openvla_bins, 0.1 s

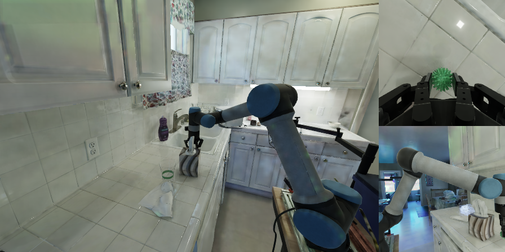R 28 171 1049, -2 95 32, 96 -7 27, 32. Camera 551, 2 -95 -30

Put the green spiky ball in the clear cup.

121 116 131 136 117 128 0
